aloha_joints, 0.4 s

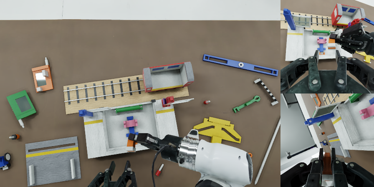R joints 120 -46 -78 -150 12 187 42, 405 30 208, 19 86 -48, -34 -40 -85, 16. L joints -12 -50 -42 -149 -21 142 -44, 329 66 272, 57 -18 -80, 7 -96 27, 44. Camera 454 15 873, 15 -1 -99, 0 -100 1
[-0.202, -0.864, -0.731, -2.606, -0.373, 2.480, -0.770, 0.50, 2.096, -0.796, -1.355, -2.610, 0.208, 3.257, 0.727, 0.18]

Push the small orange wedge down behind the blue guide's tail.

[-0.174, -0.816, -0.759, -2.621, -0.401, 2.576, -0.786, 0.50, 2.177, -0.952, -1.442, -2.585, 0.204, 3.278, 0.688, 0.00]
